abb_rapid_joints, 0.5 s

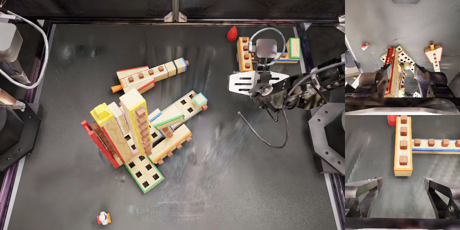R joints -4 6 51 -64 53 135, 178 -216 53, 71 -1 -70, 1 -100 2, 64. L joints -11 -46 31 5 85 -14, -11 284 285, 1 -32 -95, 100 2 0, 44. Camera -254 2 729, 41 0 -91, 1 -100 0
T_ROB_R: MoveAbsJ [-3.8,5.6,50.6,-64.1,53.4,134.7], vmax, fine, tool0;
T_ROB_R: g_MoveTo 64.2;
T_ROB_L: MoveAbsJ [-11.0,-45.7,31.4,5.1,85.3,-14.4], vmax, fine, tool0;
T_ROB_L: g_MoveTo 43.5;

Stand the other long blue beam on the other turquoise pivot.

T_ROB_R: MoveAbsJ [-8.4,9.5,50.6,-69.6,49.7,138.1], vmax, fine, tool0;
T_ROB_R: g_MoveTo 63.3;
T_ROB_L: g_MoveTo 43.8;
